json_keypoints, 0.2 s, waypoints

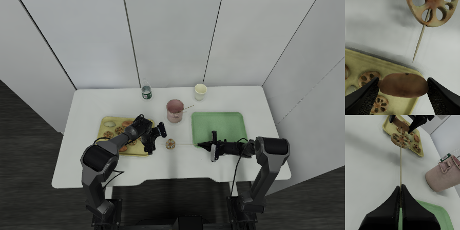R 293 -135 67, 31 87 -39, 80 -2 59, 1. L 304 125 62, 2 -4 -100, -98 -21 -2, 71. Camera -96 30 1034, 50 -2 -86, -2 -100 2
{"right": {"points": [256.2, -239.0, 113.9, 284.5, -134.9, 60.4, 301.6, -135.2, 73.0]}, "left": {"points": [300.8, 128.8, 182.1, 259.1, 115.0, 61.4, 348.3, 134.1, 63.0]}}

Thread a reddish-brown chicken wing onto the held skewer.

{"right": {"points": [256.0, -238.9, 114.1, 285.1, -134.9, 61.0, 301.2, -135.2, 72.8]}, "left": {"points": [300.5, 126.7, 182.5, 259.5, 112.9, 62.0, 346.7, 131.8, 63.2]}}
